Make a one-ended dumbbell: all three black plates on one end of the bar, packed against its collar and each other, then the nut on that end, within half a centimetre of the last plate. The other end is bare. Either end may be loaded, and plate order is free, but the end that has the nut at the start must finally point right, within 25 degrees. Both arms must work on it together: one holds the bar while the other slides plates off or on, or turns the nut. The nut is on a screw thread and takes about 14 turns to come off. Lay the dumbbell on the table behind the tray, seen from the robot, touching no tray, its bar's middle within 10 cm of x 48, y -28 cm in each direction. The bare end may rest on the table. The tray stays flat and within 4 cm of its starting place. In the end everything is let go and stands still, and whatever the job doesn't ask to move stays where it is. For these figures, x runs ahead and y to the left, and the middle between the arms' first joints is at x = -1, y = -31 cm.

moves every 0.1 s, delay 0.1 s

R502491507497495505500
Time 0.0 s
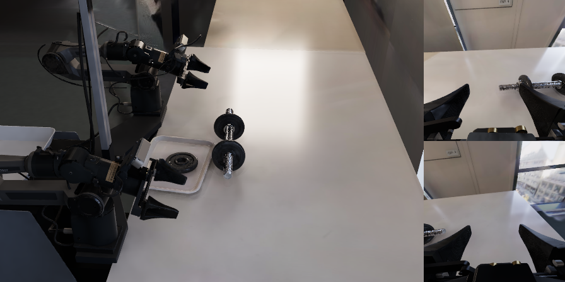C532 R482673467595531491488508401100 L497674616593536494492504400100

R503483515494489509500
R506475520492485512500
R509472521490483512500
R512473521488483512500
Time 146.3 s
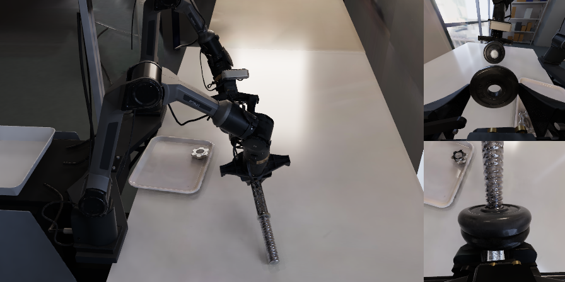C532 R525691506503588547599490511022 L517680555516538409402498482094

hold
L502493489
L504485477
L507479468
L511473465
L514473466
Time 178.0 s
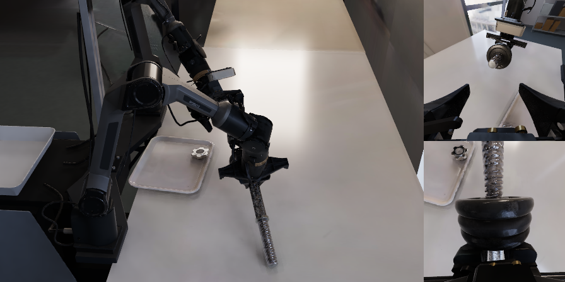C532 R524693505503589545599491512022 L510677546543557430414501448099

R503494502 L489512514515485506500
R503493502 L488512515517485507500
R503493502 L489508513516486508460
R503494502 L489506511515487509460
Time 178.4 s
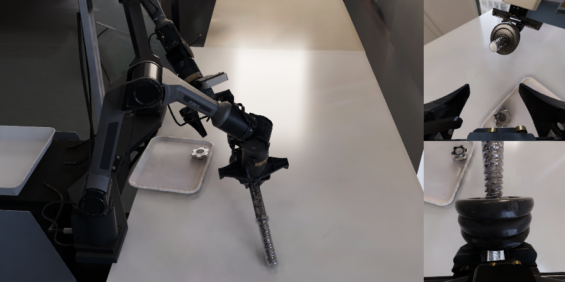C532 R524693505503589545599491512022 L505682551547573450423506437084

R503494502 L488506511515489510474
R503493502 L488507510516490511493
R503493502 L487510510516491512500
R503494502 L487511510516492513500
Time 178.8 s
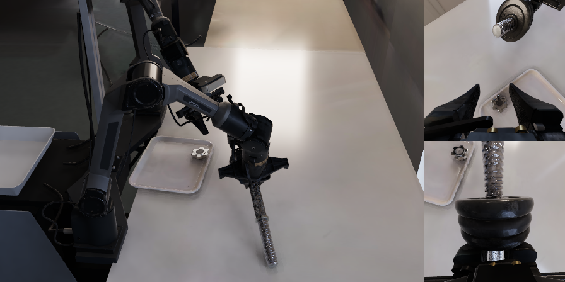C532 R524693505503589545599491512022 L501684554543585469430509429059

R503494502 L487512510515493515500
R503493502 L487512509514493516500
R503493502 L487513508513494517500
R503494502 L488514508512494517500
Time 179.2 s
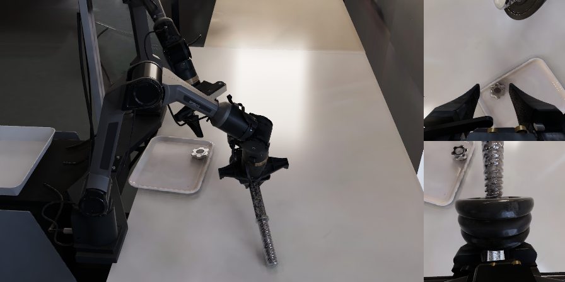C532 R524693505503589545599491512022 L497688557530594486434509426059

R503494502 L490515508510494517500
R503493502 L491513507508494515500
R503493502 L493511505506495513500
R503494502 L496506503504497508500
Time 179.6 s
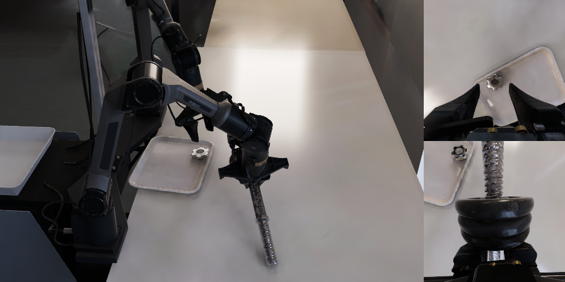C532 R524693505503589545599491512022 L493693558514599496437506422059

R503494502 L497505503503497507500
R503493502 L497506502503497508500
R503493502 L497507502503496509500
R503494502 L496507503503496509500
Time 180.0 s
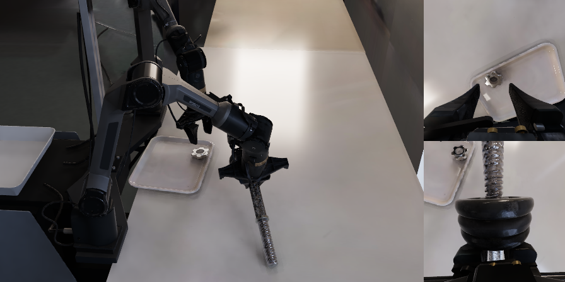C532 R524693505503589545599491512022 L492695559506600499439503421059

R503494502 L496506503502497508500
R503493502 L498503502501498505500
R503494502 L499501501501499503500
R503494502 L500499500
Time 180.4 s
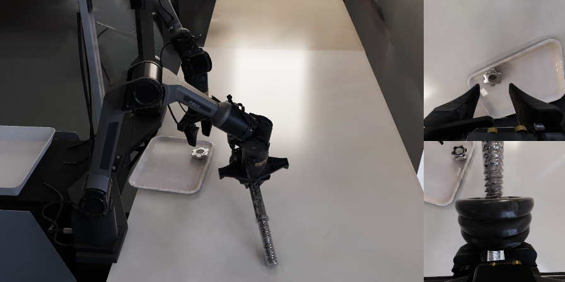C532 R524693505503589545599491512022 L491697560500600500441501419059

R503493502
R503493502
R503494502
R503494502
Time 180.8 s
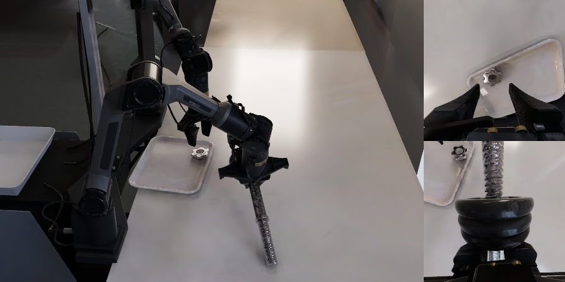C532 R524693505503589545599491512022 L491697560500600501441501419059

R503493502
R503493502
R503494502
R503494502
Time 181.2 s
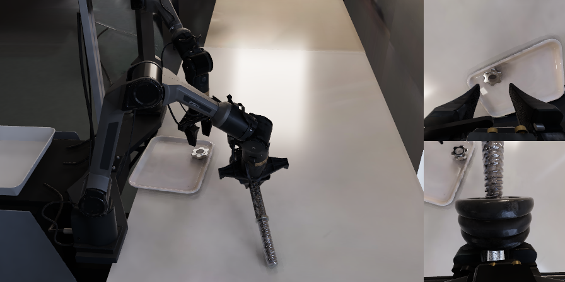C532 R524693505503589545599491512022 L491697560499600501441501419059

R503493502 L501510501500502500500
R503493502 L502520503500504500500
R503494502 L501525503499504500500
R503494502 L501526503499503500500
R503493502 L501522501
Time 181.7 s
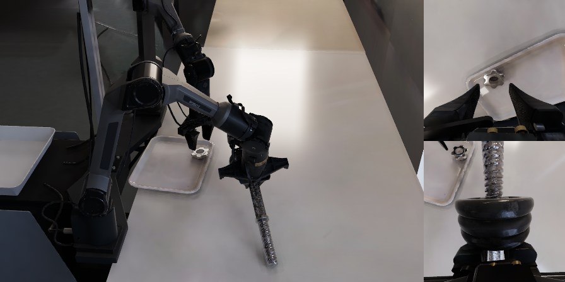C532 R524693505503589545599491512022 L491703561498600502438500421059

R503493502 L501520500
R503494502 L500518500
R503494502 L500518501
R503493502 L499513501
